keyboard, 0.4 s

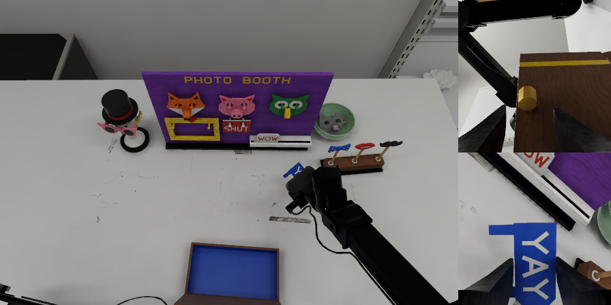R 198 817 378, -13 64 76, 77 -42 49, 37. L -46 755 18, 98 -7 20, 2 97 25, 38. Camera 908, -1 87 49, 100 1 0

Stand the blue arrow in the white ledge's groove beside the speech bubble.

R> d4 r22 w34 i21 q10 l18 x37
